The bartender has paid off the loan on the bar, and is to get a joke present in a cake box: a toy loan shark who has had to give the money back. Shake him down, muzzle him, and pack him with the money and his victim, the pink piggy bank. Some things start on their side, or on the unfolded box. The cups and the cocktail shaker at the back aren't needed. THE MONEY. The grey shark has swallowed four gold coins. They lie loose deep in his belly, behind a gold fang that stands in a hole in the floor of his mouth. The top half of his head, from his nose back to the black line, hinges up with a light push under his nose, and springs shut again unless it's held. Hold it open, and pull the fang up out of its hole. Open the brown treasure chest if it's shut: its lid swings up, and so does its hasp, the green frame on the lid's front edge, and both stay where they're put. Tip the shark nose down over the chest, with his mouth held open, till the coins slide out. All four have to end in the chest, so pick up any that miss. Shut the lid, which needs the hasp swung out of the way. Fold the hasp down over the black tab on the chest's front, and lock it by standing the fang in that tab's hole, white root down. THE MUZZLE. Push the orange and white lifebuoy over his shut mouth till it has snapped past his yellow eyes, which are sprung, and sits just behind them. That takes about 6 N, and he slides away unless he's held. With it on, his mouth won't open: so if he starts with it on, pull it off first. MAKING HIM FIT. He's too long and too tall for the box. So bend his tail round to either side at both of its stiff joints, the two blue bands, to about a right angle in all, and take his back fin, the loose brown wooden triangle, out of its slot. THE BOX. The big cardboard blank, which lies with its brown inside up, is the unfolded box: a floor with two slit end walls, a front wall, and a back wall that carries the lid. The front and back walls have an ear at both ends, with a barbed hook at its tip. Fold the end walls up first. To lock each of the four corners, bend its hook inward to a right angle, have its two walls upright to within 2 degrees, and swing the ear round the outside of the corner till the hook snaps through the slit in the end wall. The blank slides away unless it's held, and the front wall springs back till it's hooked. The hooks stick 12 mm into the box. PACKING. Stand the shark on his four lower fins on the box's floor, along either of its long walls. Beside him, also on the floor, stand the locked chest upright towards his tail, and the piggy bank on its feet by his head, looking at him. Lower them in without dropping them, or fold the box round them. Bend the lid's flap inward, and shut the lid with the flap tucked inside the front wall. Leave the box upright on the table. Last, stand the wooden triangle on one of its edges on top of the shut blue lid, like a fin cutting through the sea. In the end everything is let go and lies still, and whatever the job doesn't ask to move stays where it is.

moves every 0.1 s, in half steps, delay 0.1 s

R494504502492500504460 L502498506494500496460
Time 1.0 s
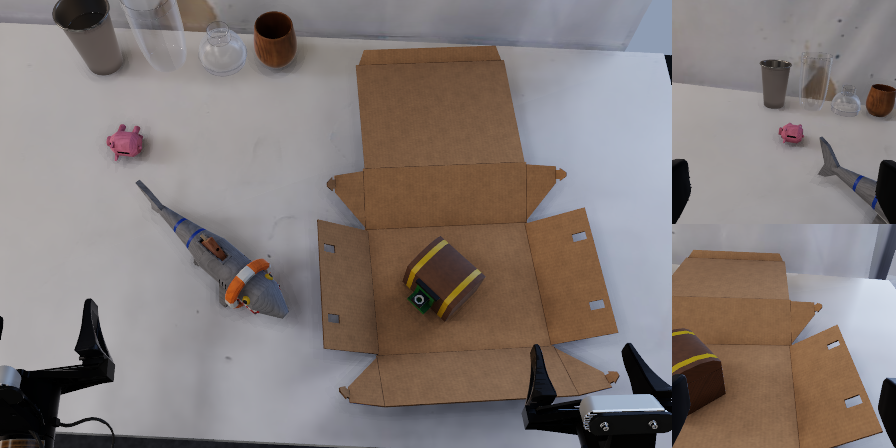C564 R573674294500527596600495501100 L419666302487513598599495513100

R490508504484498509460 L505496514486500493460
R486508507476498511471 L505494520482500491460
R484504507476498511490 L507488522482502491478
R484504507474498511500 L507488522479502489491
R482506507474498511500 L509490522479502489500
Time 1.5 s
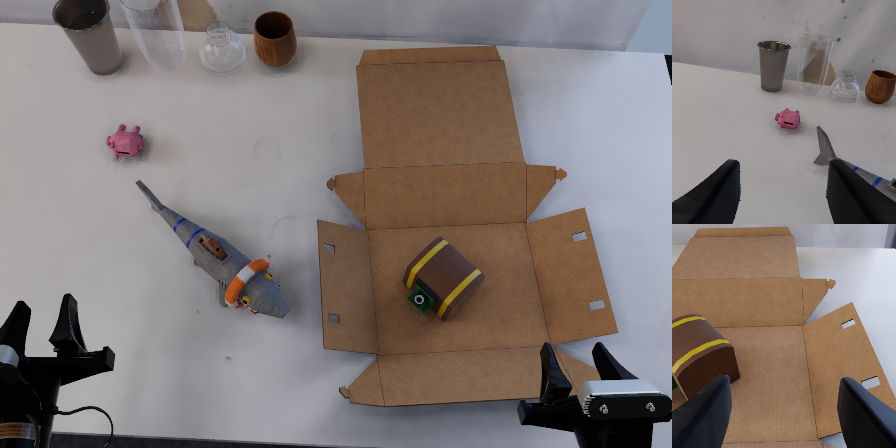C564 R571677295496538592600502503056 L420666304489523597599492514046

R482506507475498513500 L509492522477502489500
R484506509475498513500 L509492522477502489500
R478508511471500513500 L511490530479498489500
R475512513466502511500 L510486538481500485500
R480508509476504509500 L507488530487500489500
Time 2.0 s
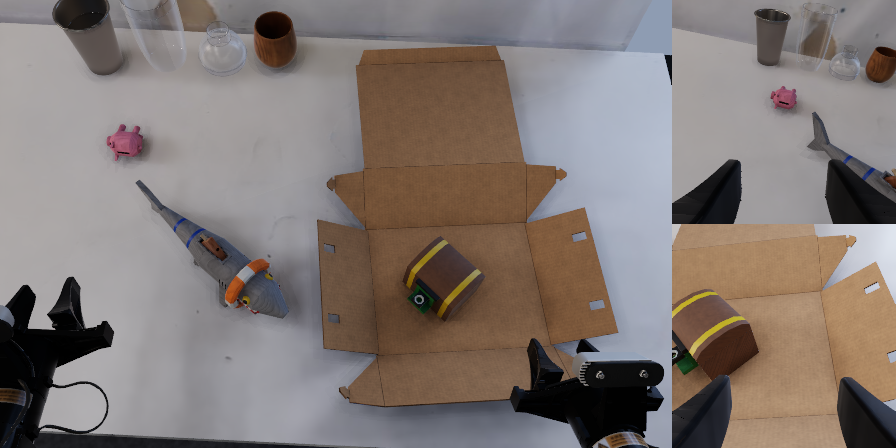C564 R567679296490555583599512503056 L421664309491538592598487515045

R492502504488506503500 L505492516494500494500
R500498502496506498500 L502498506
R502496504 L504498504
R504496504 L502498504
R504496504 L502498504
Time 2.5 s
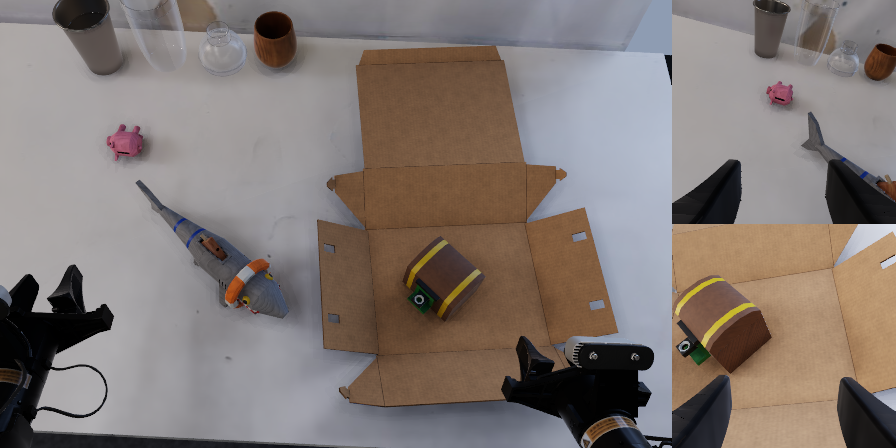C564 R565680297489561578599517501056 L421663311492542590597484516045

R504496502 L502496506
R502496502 L502496506
R502496502 L502496504
R504496504 L502496504
R504496504 L502496504
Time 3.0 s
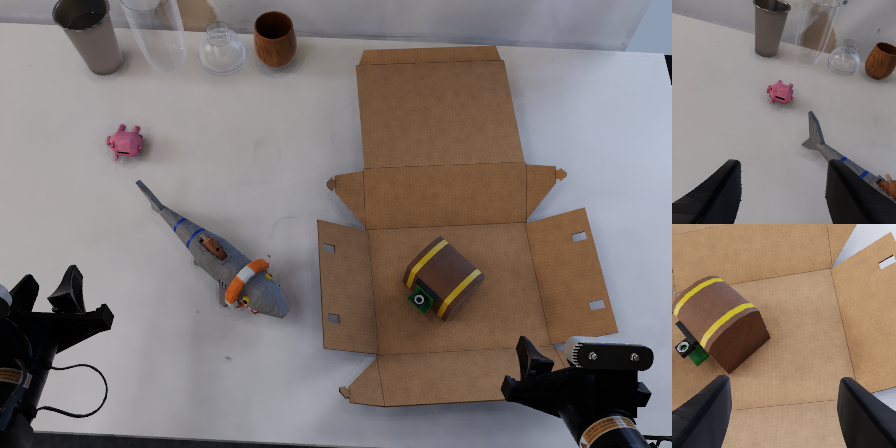C564 R565680297490561578599517500056 L421663311492542590597484516045

R502496504 L502496504
R502494504 L502496504
R502494504 L502496504
R502494502 L502496504
R502496502 L502496504
R504496502 L502496504
R504494504 L502496504
R504496504 L502496504
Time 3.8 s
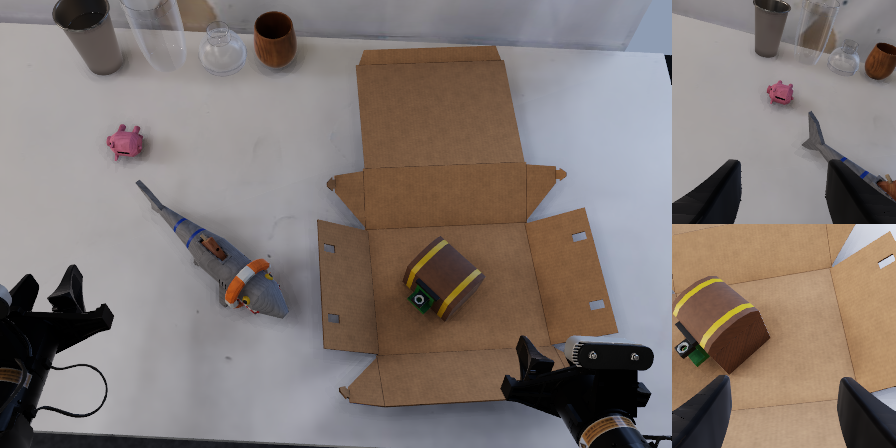C564 R565680297490561578599517500056 L421663311492542590597484516045

R502496502 L502496504
R502496502 L502498504
R502496502 L502498504
R502496502 L502498504
R502496504 L502498504
R502496504 L502498504
R502496502 L502498502
R492502508488502503500 L505492518494498496500
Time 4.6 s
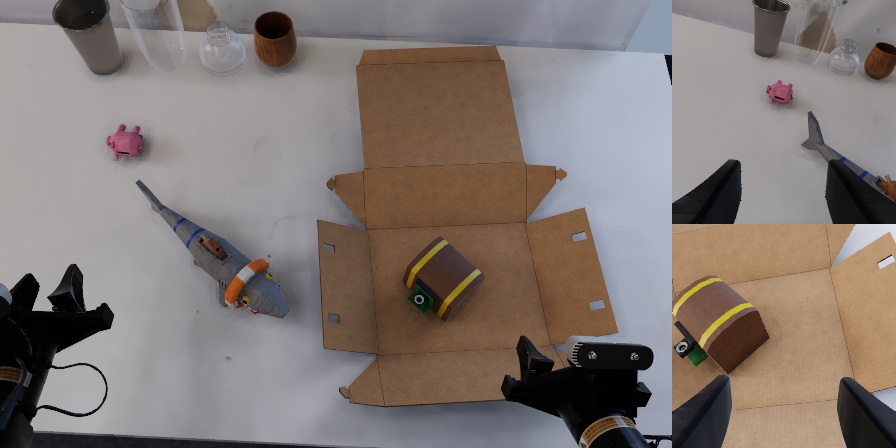C564 R565680297490561578599516500056 L421663311492542590597484516045

R483508513474504505500 L507488532488496493500
R475510515470508505500 L510484540490492492500
R473512515470512505500 L508486538492490494500
R484508511482510503500 L505488530498488496500
R487508513484510499500 L503488530500486498500
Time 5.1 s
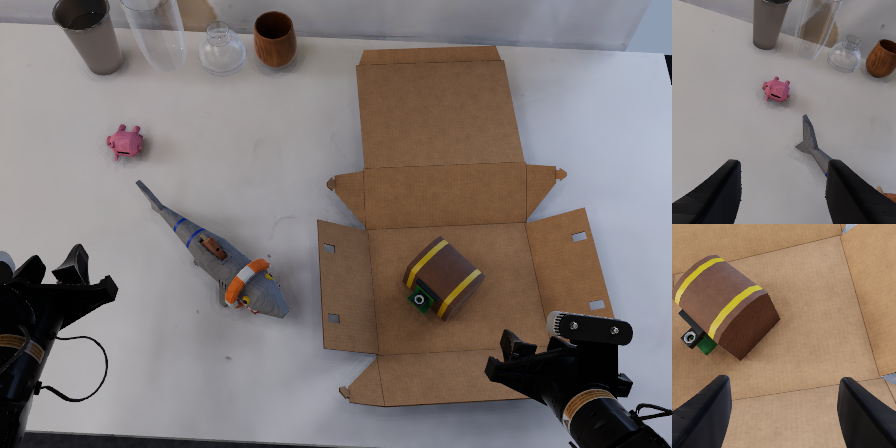C564 R560682299490573568598520493056 L422661317492548587596481519045

R483510513480512499500 L504484536502486496500
R469516521476522495500 L512484550489484488500
R459522528474532493500 L521486561475484483500
R453524532483540489500 L531496559465484478500
R453524534491544484500 L538510552461484476500
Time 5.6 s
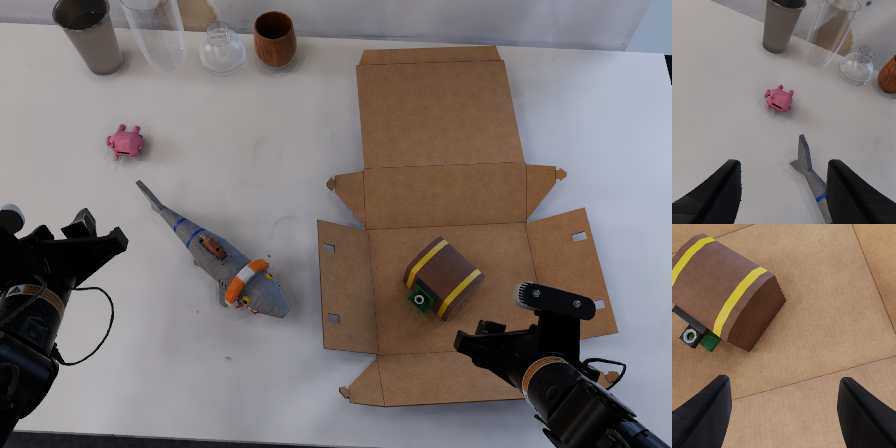C564 R552687303501584554596515475056 L426658328486557581591476533045

R463520530503540486500 L537522532465486482500
R471512525511534487500 L535526520471488487500
R479508523514528489500 L533530513476490491500
R481508523514526489500 L530522511479490489500
R471512525500526496500 L542536508473486487500
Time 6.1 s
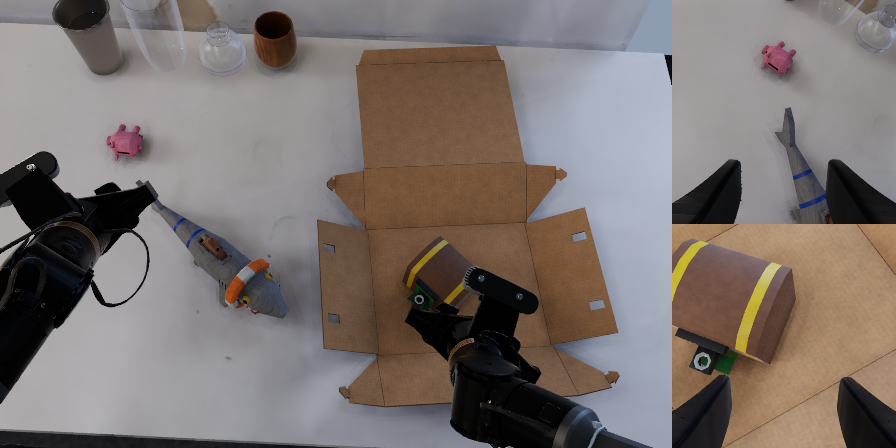C564 R544692307518582554588510454056 L432663333487574566586476545045

R461516530486526503500 L556550506469482485500
R471512523484520505500 L548544502473484489500
R471518519478522505500 L548548500473482489500
R469522519474524503500 L554552498471482487500
R475518517478520501500 L548544498475484489500
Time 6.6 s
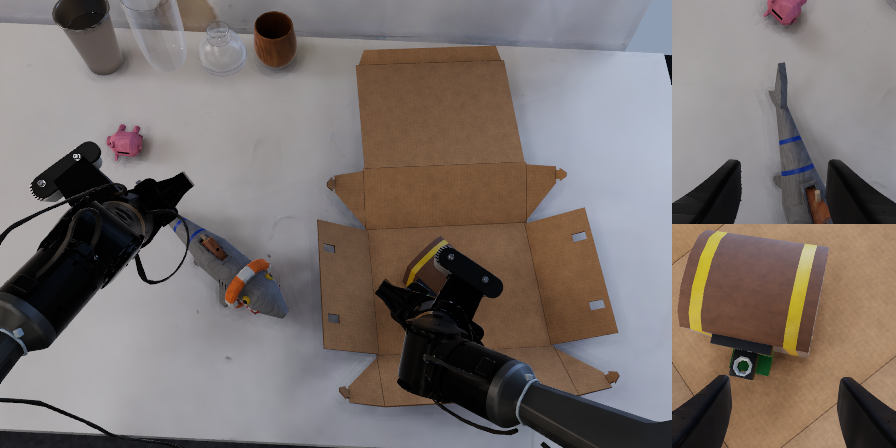C564 R534696312521589541580509440056 L442672335487586549578479558045

R475518515478522499500 L550546496473484489500
R477518513480524497500 L548544498473484489500
R477516513480524497500 L548544496473484489500
R488512509486516497500 L534530495482488493500
R500506502490508496500 L528526495484490495500
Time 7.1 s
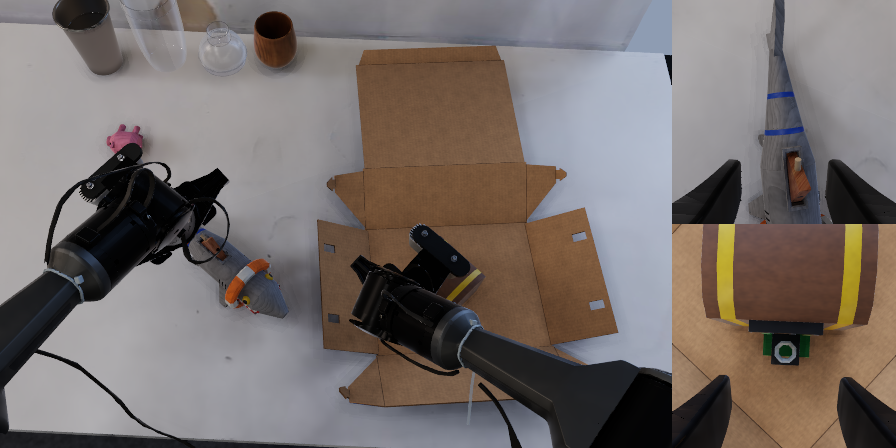C564 R528699315524593528571503430056 L451680335489593535571483568045

R508502500494504494500 L526522497486492497500
R510500500496502494500 L526522497486492495500
R510500500 L522522495488492497500
R510500500 L518518495490494496500
R510500502 L518516495490494496500
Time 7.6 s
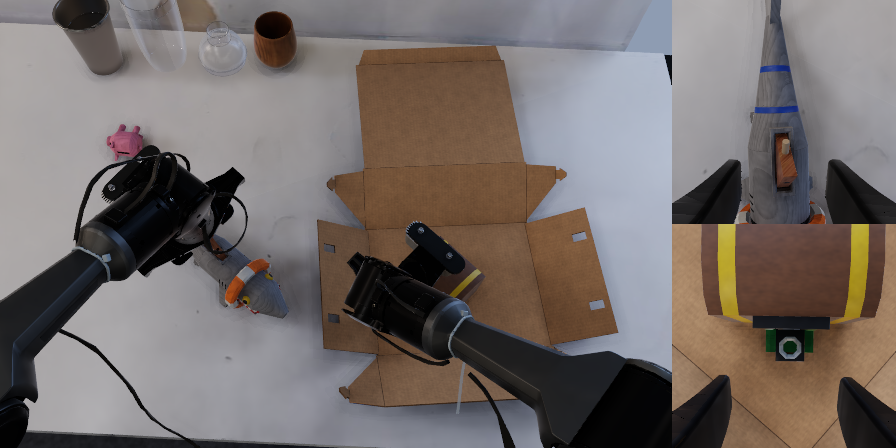C564 R527700315525594525570501428056 L456684335490596526567487573045

R510500502 L518514495490496496500
R510500500 L518514495490496498500
R510500500 L516514495492496498500
R510500500 L510510496494496498500
R508500500 L506506496
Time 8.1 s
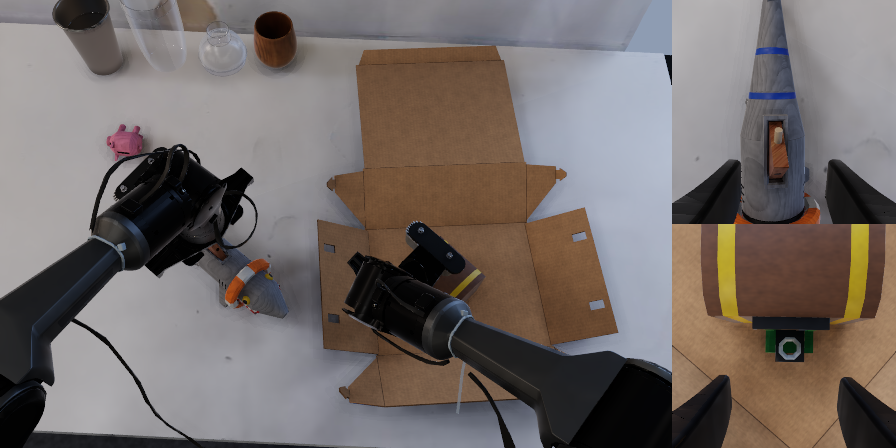C564 R527700315525594525570500428056 L458686335492597522565489575045

R510498500 L504504496
R508498502 L504502496
R506500502 L502502496
R506500502 L502504496
R504500500 L502504496
R504500500 L502504496
R506498502 L502504496
R506500502 L502504496
R504500500 L502502496
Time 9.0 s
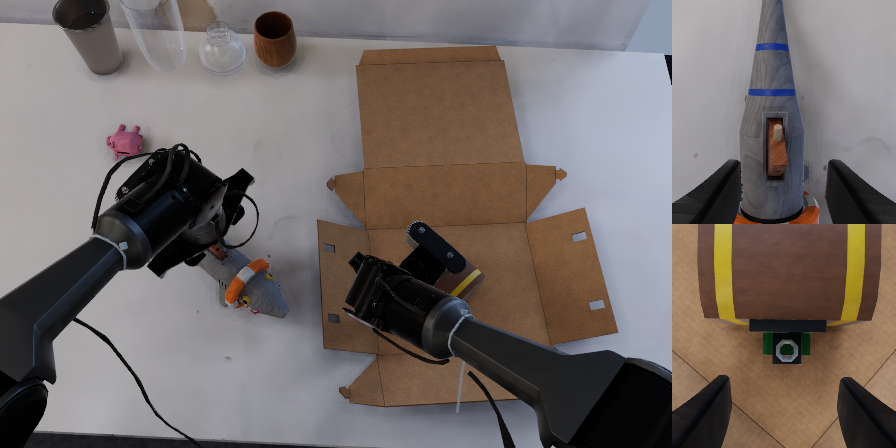C564 R528700315526593524569500428056 L459687335492597521565489576045

R504500500
R504500500
R504498500
R504500500
R504500500
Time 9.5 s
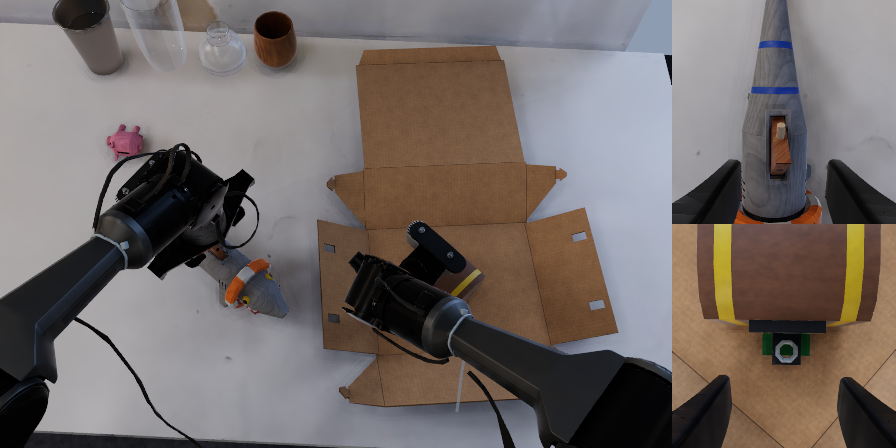C564 R528700315526593524569499428056 L459687334492598521564489576045

hold
hold
hold
hold
hold
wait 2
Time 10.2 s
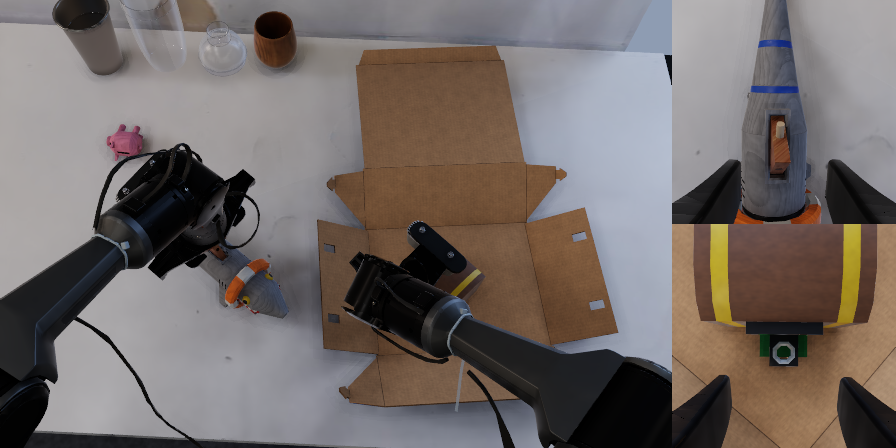C564 R528700315527593524569498428056 L459687334492598521564489576045

hold
R504514506506500496500 L498520502490502504500
R511528512510500490500 L494542504478502511500
R509524512508500492500 L492554506482502509500
R502516508506498496500 L488554507490502504500
R502524508 L490534504
R509538512 L492518504
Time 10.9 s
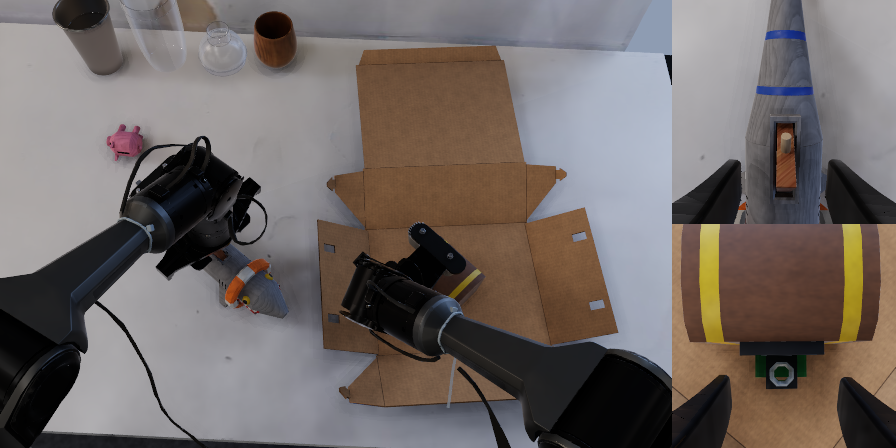C564 R530703317532591526568497427056 L459694335487599511564500576045

R513550513504496498500 L496508502500502500461
R515554515 L496506502500502500461
R511536512 L494506502500502500476
R504520508 L496504502
R500508504504498502471 L496504502
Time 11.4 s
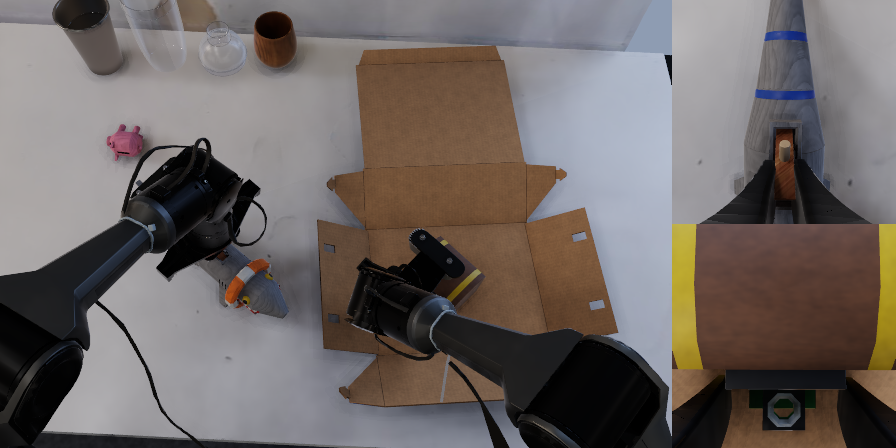C564 R532711319533591527569497428056 L458696335488599511565500576008

R500504502504498502471 L496504502
R500504500502500502485 L496504502
R500504500502498500495 L496504502
R500504500502498500495 L496504502
R500504500502498502495 L496504500
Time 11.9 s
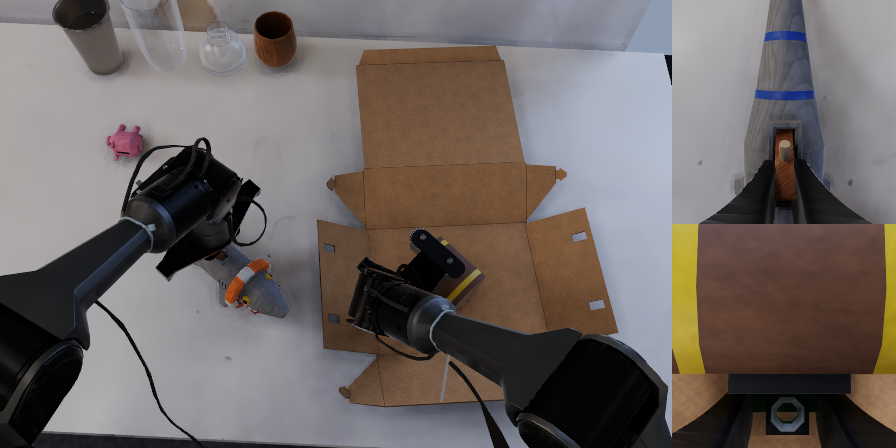C564 R532711319533590528569497428032 L458696335488599511565500576008

R500504500502498502505 L496484500
R500504500 L496468500
R500504500 L496462500
R496502496492500510500 L498466500
R492502492481500521500 L498474500
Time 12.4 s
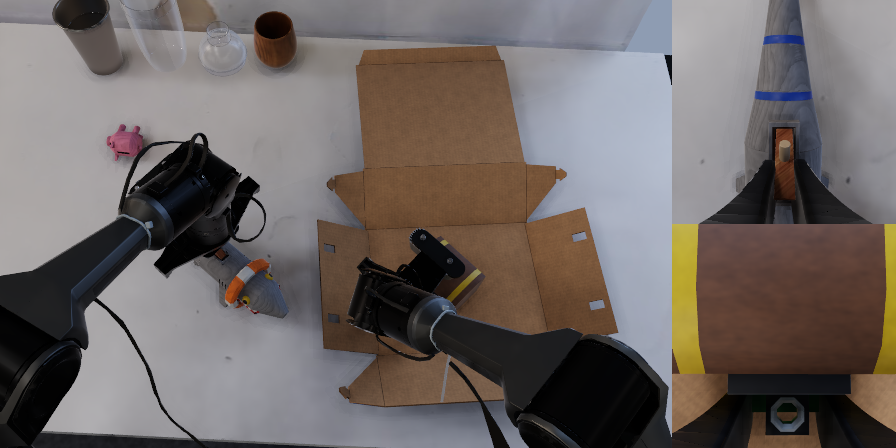C564 R532711319532591528569498428032 L458694335488599511565500576008

R489500488473498529500 L498482500
R487496489471500533500 L498484500
R487496489469500533500 L500488500
R485496489469500533500 L500494500
R485494489469500533500
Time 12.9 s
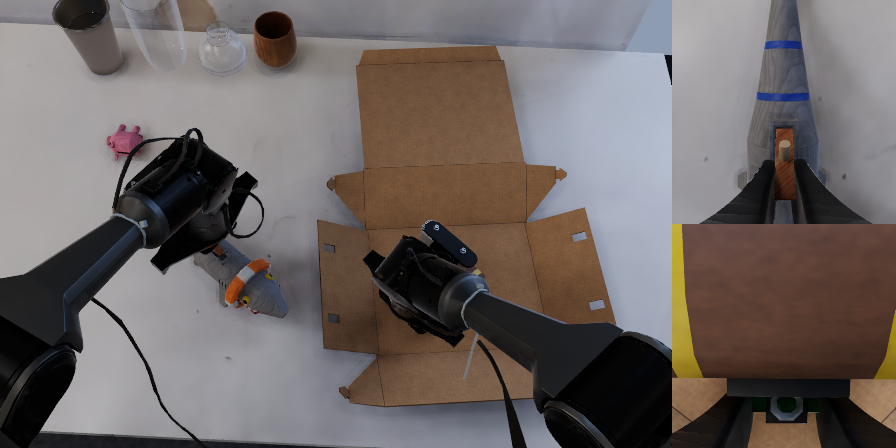C564 R530710318514598511570499428032 L458691335488599511565499576008

R487492489469500533500
R487490489469502533500
R488490491469500533500
R488490491467500531500
R485488489467498531500
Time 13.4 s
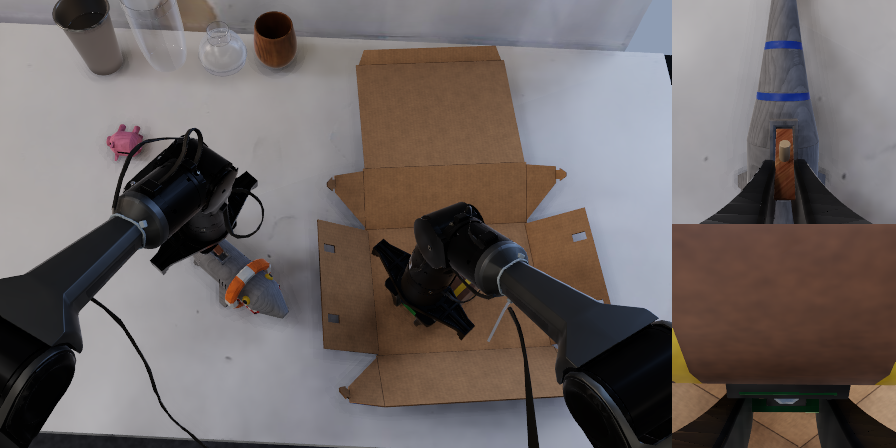C564 R529708316491599491569500428032 L458691335488599511565499576008

R490492492477498523500
R492494494489498513500
R494498496494500506500
R494500496
R496500496
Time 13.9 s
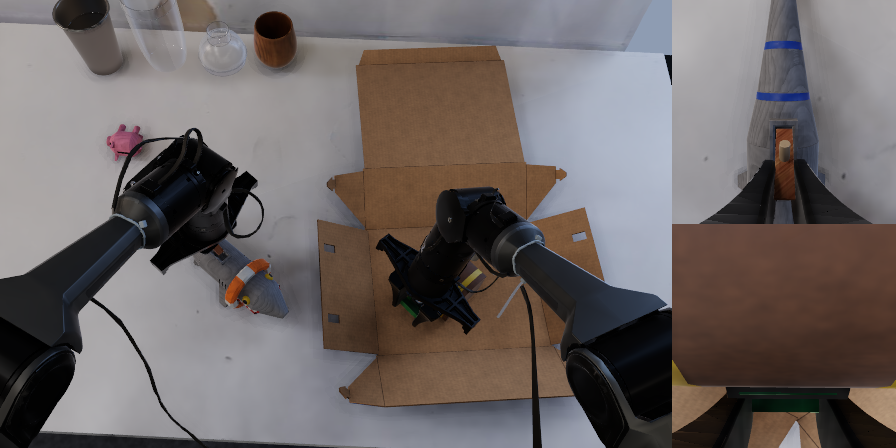C564 R528707315480596481569500428032 L458691335488599511565499576008

R496500496
R496500496
R496500498
R496500498
R496500498
R496500498
R496500498
R496500498
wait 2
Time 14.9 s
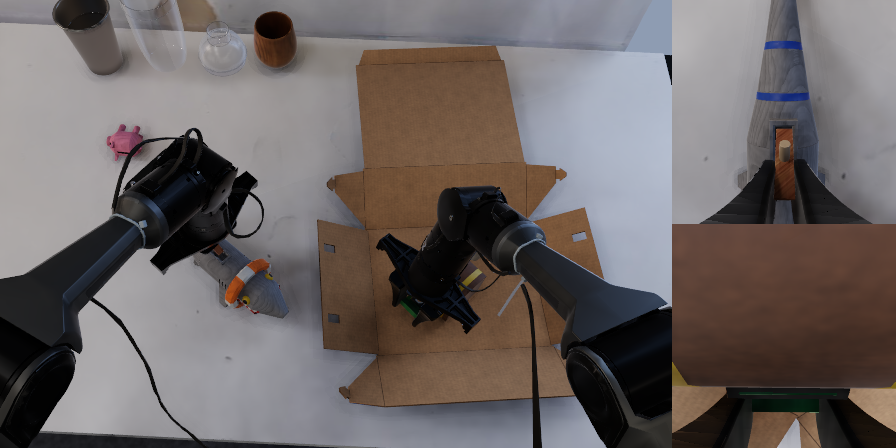C564 R528707315480596480569499428032 L458691335488599511565499576008

hold
R498500498500498500514 L472488501500512500500
R498500498500498500512 L444478500498524500500
R500498500500500500506 L434476501498528502500
R500496500 L428494497498532502500
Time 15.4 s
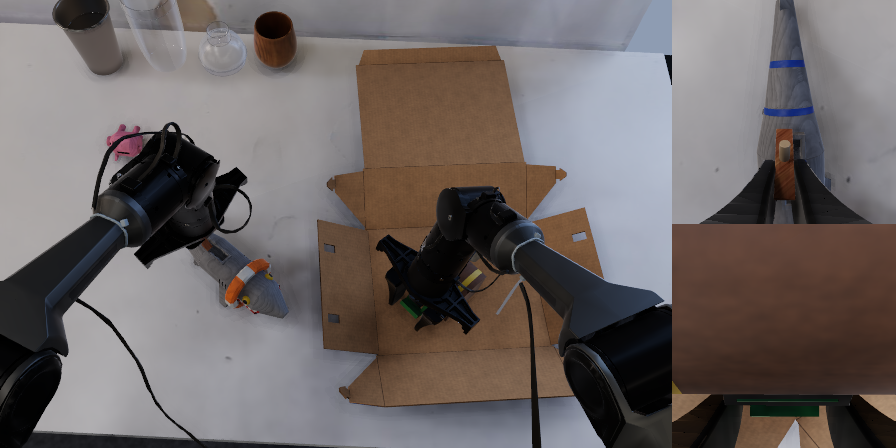C564 R528708315480596479569499428044 L453688336490599513570498571008

R500494500 L422512495496534502500
R500494500 L434518497498532502500
R500496502510500492500 L432524503500532500500
R502496502517500483500 L430528505502534500500
R502496504521500481500 L436528505502534500500
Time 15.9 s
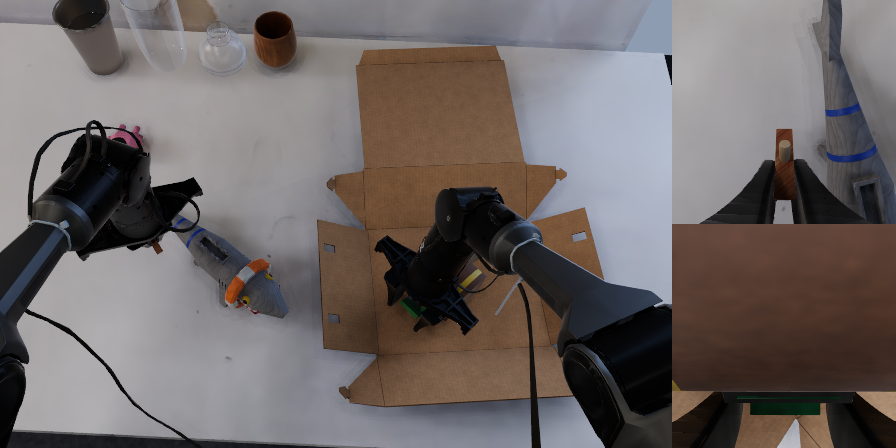C564 R527708314481596479569498428044 L437689335491599512583501555008

R508494510525500479500 L432528507502534500500
R509492512527500477500 L428530507502536500500
R509492512527502479500 L434528507502532500500
R509492512527502479500 L432530505502534502500
R509492512529500479500 L426534505502534502500
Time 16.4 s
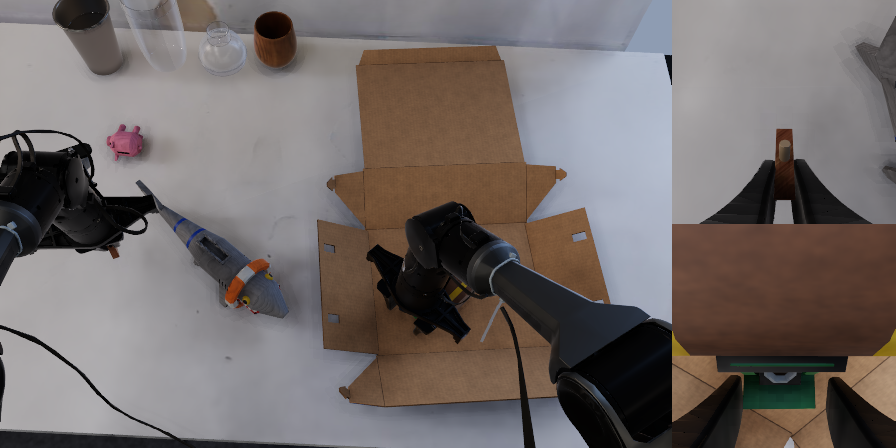C564 R528708314496599491570496428044 L422694336495599514594500535008

R509492514527500481500 L434536503500532500500
R507490514527500481500 L430538503500532500500
R507490514527500479500 L426540503500534500500
R505488512527500481500 L432538503500532500500
R505488512527500481500 L430538503500534502500
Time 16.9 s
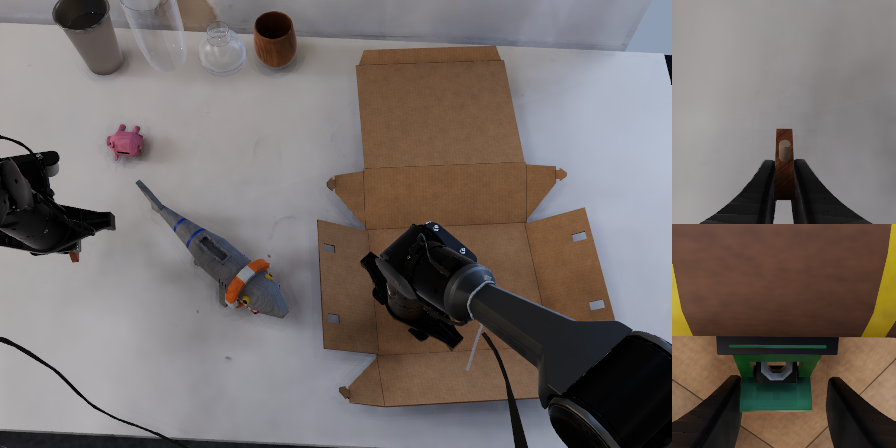C564 R529709314514599506569495428044 L406699336499599515599499511008

R505490512529500481500 L426536505500534502500
R505490512527500483500 L430532509500532502500
R505490512529498479500 L438538509502528502500
R505490512531498475500 L446548508502524500500
R506492510523500481500 L464554508502516500500
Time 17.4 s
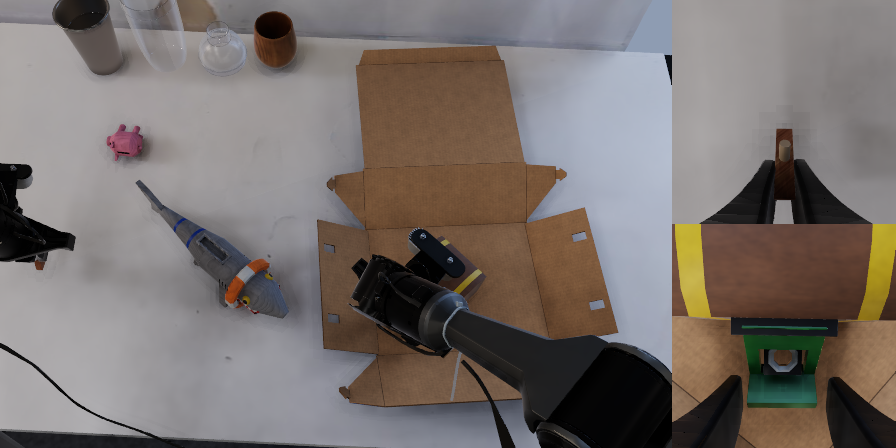C564 R528708315527593523569498428044 L393706336503599514599498490008

R510494506513500487500 L480554509502508500500
R512494505506500494500 L492536508
R512494503 L498524504
R510494504504498498483 L502516500
R510494504504498498483 L502514498
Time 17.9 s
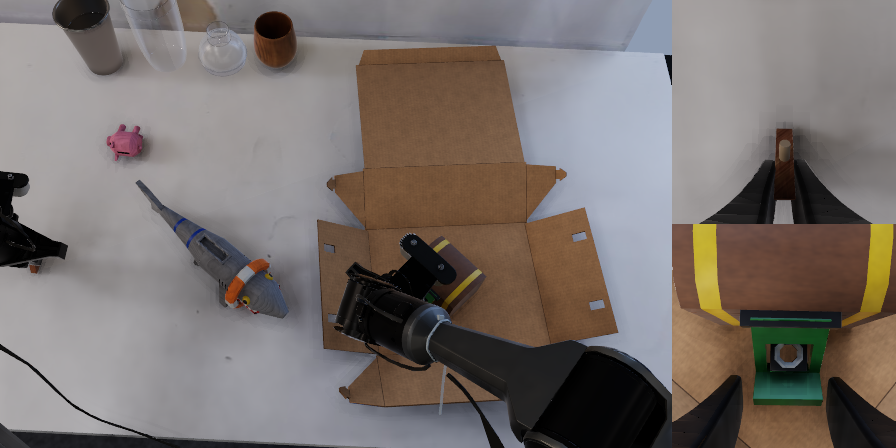C564 R528708315531591527569498428035 L390711337503599516599499487008

R508494504504498498492 L502516496
R508494504504498498495 L502516496
R508494504504498498495 L502514496
R508494504504498498495 L502514496
R506494504504498498505 L502514496
R506494504 L502514498
R504490502494500508500 L502514498
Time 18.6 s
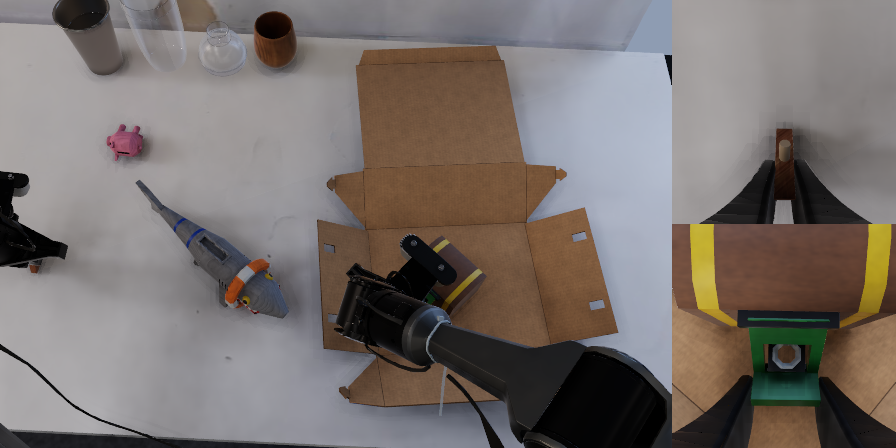C564 R528708315531591527569498428032 L390711337503599516599499487008

R502488500485500519500 L502512498
R500484500477500527500 L502510498
R498482498473500531500 L502510498
R496482498473500531500 L502510498
R496482498473500531500 L502510498
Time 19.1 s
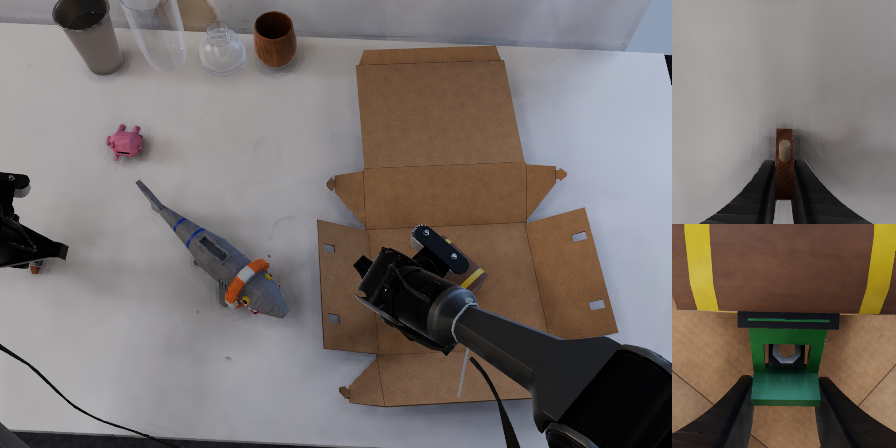C564 R528706315519597515570498428032 L390712337503599516599499487008

R496482500473500531500 L502508498
R496482500473500531500 L500508498
R498482500473500531500 L502508496
R498482502473500531500 L502506496
R498482502473500531500 L502508496
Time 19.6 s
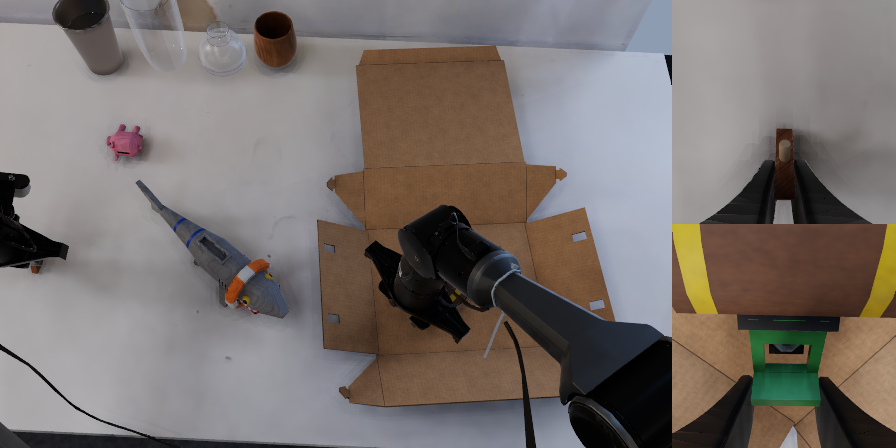C564 R527703314497600495570499428032 L390712337503599516599499487008

R500482502473500529500 L502508496
R500488504483500521500 L502506496
R500494504492500510500 L502506496
R500496504498500504524 L502506496
R500498504500500500524 L502508496
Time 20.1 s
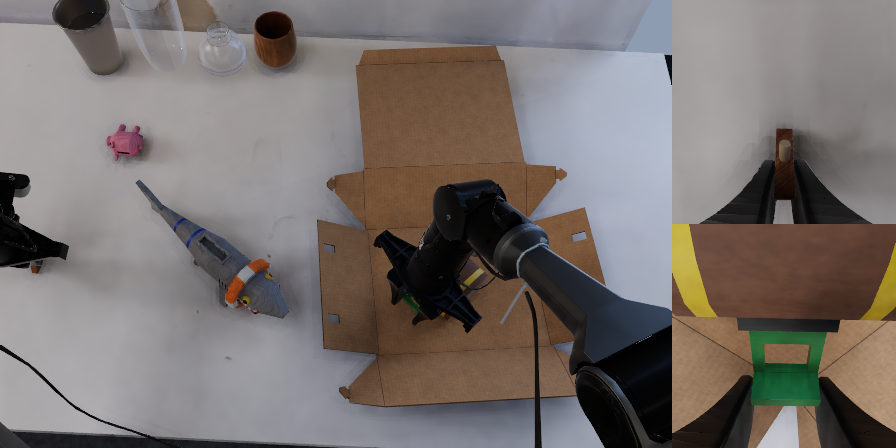C564 R527701314482597482570499428037 L390712337503599516599499487008

R502496506500500500513 L502506496
R502494506 L502506496
R500494508 L502506496
R500494508 L502506496
R500494508 L502506496
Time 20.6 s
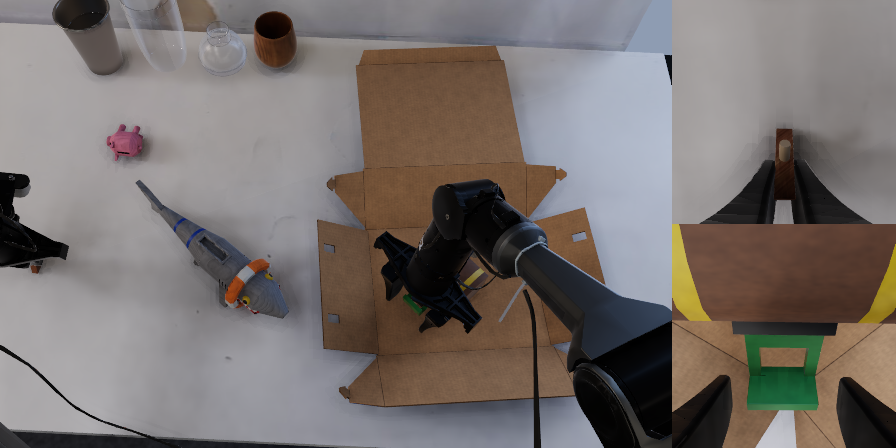C564 R527702314483597480570498428055 L390712337503599516599499487008

R500494508 L502506496
R502476508512500491500 L502506496
R502464508519500485500 L502506496
R502456508523502481500 L502506496
R500464506517502485500 L502506496
R502468506515502487500 L502506496
R502472504514500489500 L502506496
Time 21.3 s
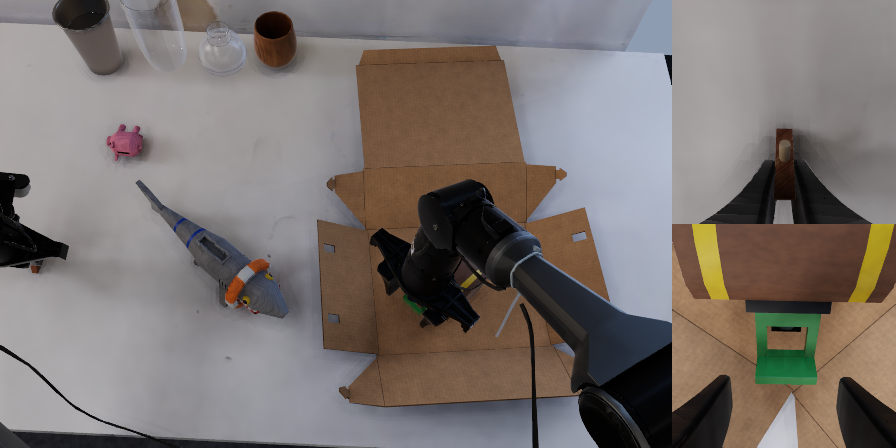C564 R527697314492599489570498428055 L390712337503599516599499487008

R502470504516500489500 L502506496
R500470506516500489500 L502506496
R500470506514502489500 L502506496
R500470506514502489500 L502506496
R502474506512502491500 L502506496
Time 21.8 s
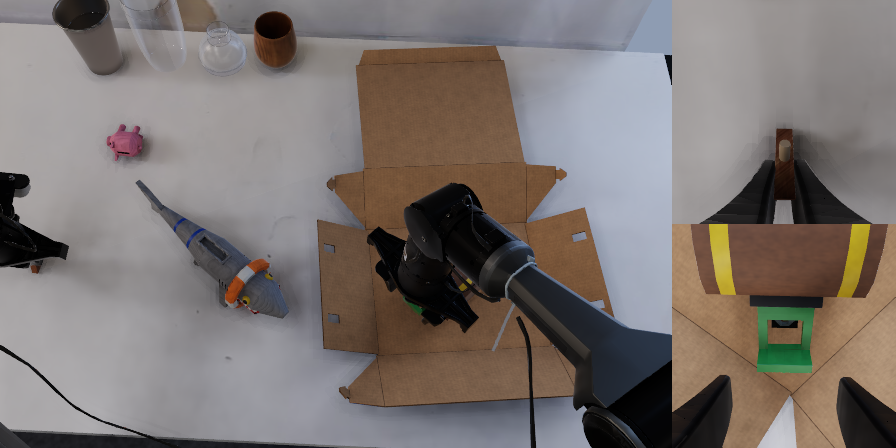C564 R527694314499600496570497428055 L390712337503599516599499487008

R502480504510500496500 L502506496
R500484504508500498500 L502506496
R500486504 L502506496
R500488504 L502506496
R500488504 L502506496
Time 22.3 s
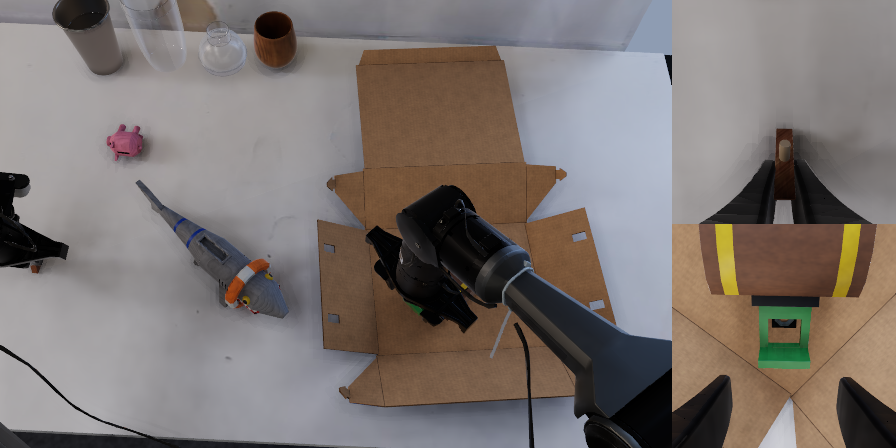C564 R528692315503600499569497428055 L390712337503599516599499487008

R500488504 L502506496
R500490504 L502506496
R500494502 L502506496
L502506496
L502506496
